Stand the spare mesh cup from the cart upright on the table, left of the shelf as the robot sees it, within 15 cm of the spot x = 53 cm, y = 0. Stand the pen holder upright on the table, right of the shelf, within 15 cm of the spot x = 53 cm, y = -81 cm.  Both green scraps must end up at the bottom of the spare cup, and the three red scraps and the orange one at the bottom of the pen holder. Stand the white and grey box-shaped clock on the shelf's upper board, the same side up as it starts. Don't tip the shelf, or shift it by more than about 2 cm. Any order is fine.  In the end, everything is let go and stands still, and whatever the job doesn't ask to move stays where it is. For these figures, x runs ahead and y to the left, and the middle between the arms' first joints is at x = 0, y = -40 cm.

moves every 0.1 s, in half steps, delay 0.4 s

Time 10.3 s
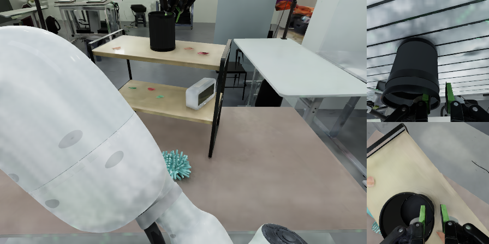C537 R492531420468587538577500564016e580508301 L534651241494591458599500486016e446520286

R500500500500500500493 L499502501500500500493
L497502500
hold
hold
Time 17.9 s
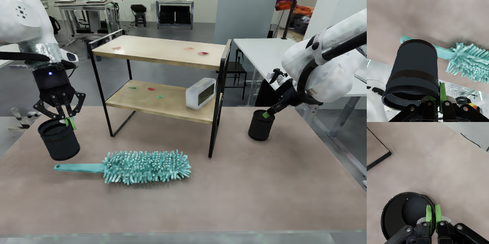C537 R585616416465587536573500569007e600502292 L421593364524590465582500557007e397501272

R500502500500500500513 L480502546
L484500545500496500493
L478500552500492500493
L468506566500490500493
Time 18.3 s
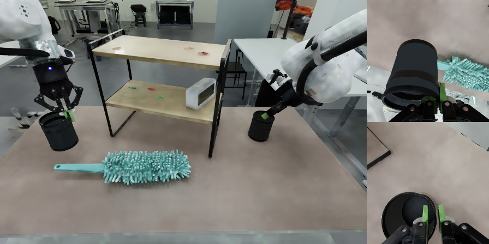C537 R585616416465587536572500569026e600502292 L415595375525591466580500561007e397502282

L483506546
L487508542500494500493
L482516548500492500493
L473528564500490500493
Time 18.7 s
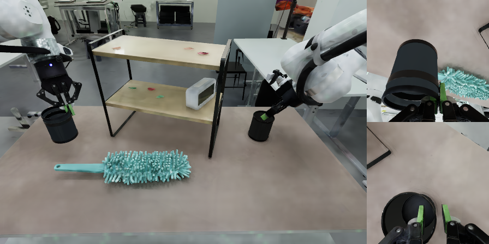C537 R585616416465587536572500569030e600502292 L410597386527591467576501565007e397505291

L486518546500494500493
L494518524501496499493
L496526513501494499493
L494538516500494500493
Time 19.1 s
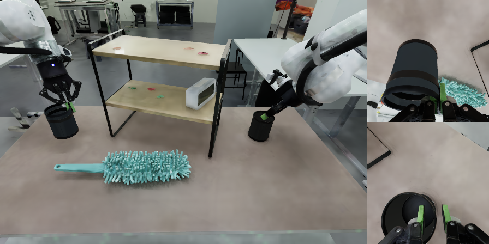C537 R585616416465587536572500569030e600502292 L406602396528591468573501569007e396509300

L498532517
L501508511
L503504505
L503508503
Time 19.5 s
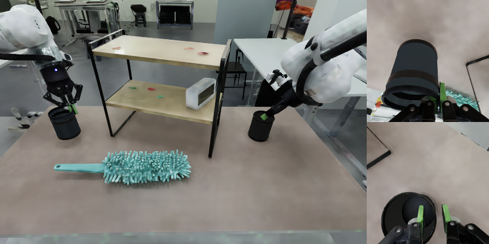C537 R585616416465587536572500569030e600502292 L404609399530590470570501571007e396512306

L503514503
L503512503
L503508503
L503508503
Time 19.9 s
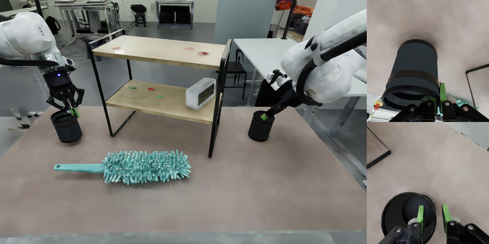C537 R585616416465587536572500569030e600502292 L404612400529591469570501571007e396513309

L503510503
L504506504
L503502503501498499524
L503502503501498499524
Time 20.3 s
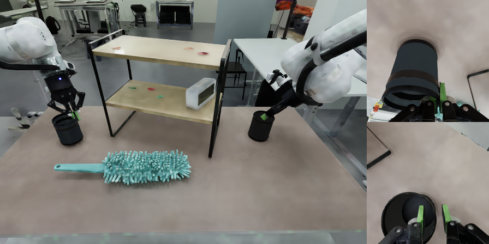C537 R585616416465587536572500569030e600502292 L403615400529591469570501571007e396514309

L503502503501500499522
L500504500500500500513
L500498503500500500505
L501496501
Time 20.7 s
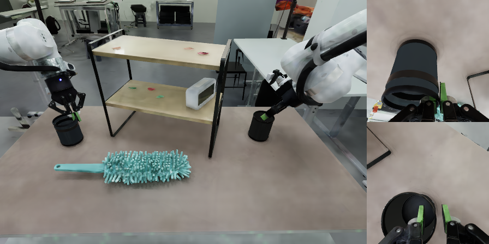C537 R585616416465587536572500569030e600502292 L404616401530590470570500572017e396514309

hold
hold
hold
hold
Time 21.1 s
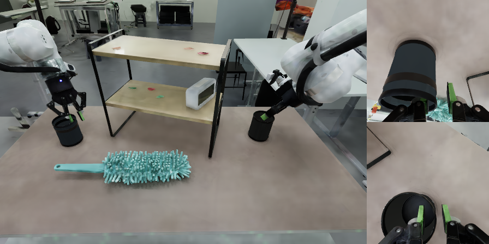C537 R585616416465587536572500569030e600502292 L404616401530590470570500572030e396514310

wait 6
R511472488 L489470509
R521444476 L481442518
R518412462499508499515 L482430505511506512514
R506402457494514498515 L489444488520512520514
R485418465494514495511 L507464468522512520511
R477434474494514495500 L506478463518508516500
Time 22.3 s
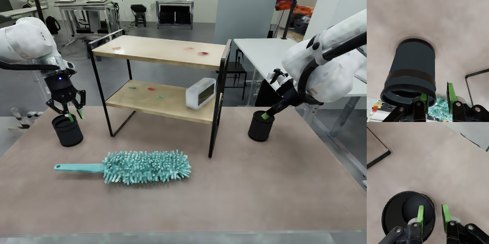C537 R587611415465586537572500569030e602501287 L402610403530590470570500572030e396513307

R476446479496514496500 L504488466516508515500
R485466487497508497500 L507492480512504508500
R484462485496508499500 L510490474512504508500
R478456486494512498500 L511494467515508510500
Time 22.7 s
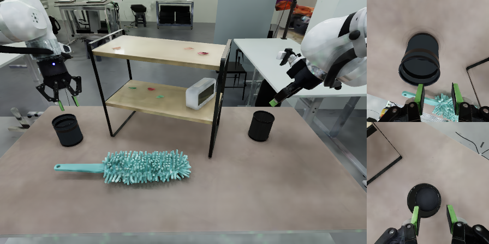C537 R586593408471588538579500561044e608500272 L401601399516597481575501566045e397507296

R463436481496512496500 L521486455519510514500
R482460484497508497500 L512490468512504508500
R485468490497508497500 L513496474512504508500
R472458489497510497500 L520498472515508510500
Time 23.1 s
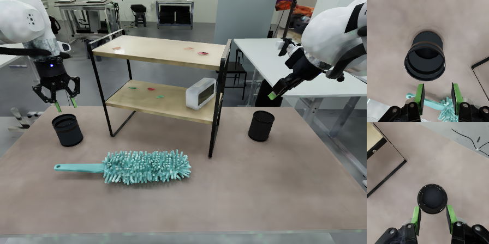C537 R580584406475589537583501555044e608500266 L403598394507599490579501562045e397503285

R459438483496512496500 L533488454521510513500
R481462486496508499500 L516490466512504508500
R485468490497508497500 L517498478512504508500
R472460489497510497500 L531500480516508509500
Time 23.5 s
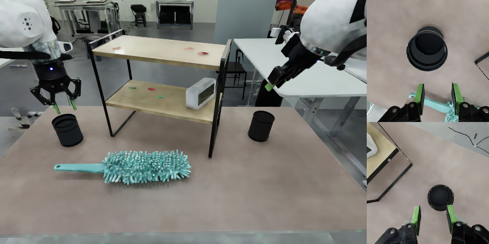C537 R574574403478590538587500550044e607500262 L407596388499600500582501558045e397501273

R457438483496512496500 L549492463520508510500
R479462487496508499500 L524494470513504506500
R485470492497508497500 L525498484512504508500
R472462489496512499500 L542500489516508509500
